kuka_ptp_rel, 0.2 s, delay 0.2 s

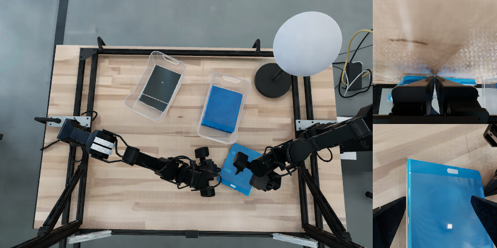R joints 25 80 31 -10 -12 -35, -162 -207 51, -41 38 -83, 47 87 16, 80. L joints -19 137 82 16 -23 -17, -133 -103 10, 12 -81 -58, 99 15 0, 0. Camera -146 25 1012, 20 0 -98, 2 -100 0

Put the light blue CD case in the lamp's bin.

R: PTP_REL {A1 5.46, A2 -1.46, A3 1.03, A4 -2.05, A5 8.84, A6 0.43}
L: PTP_REL {A1 -0.02, A2 -0.04, A3 0.01, A4 -0.12, A5 -0.10, A6 -0.02}
